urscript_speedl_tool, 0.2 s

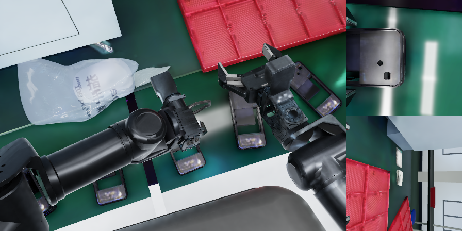R 149 747 368, -39 25 89, 91 0 41, 107. L 18 887 191, 0 100 0, 92 0 38, 87. Camera 907, 0 96 28, 100 0 0

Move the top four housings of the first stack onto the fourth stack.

speedl(in_tool([0.000, 0.000, 0.000, 0.00, 0.00, 0.00]), a=5) # right
rq_move(0) # right
speedl(in_tool([-0.002, -0.001, 0.000, 0.00, 0.00, 0.00]), a=5) # left
rq_move(35) # left
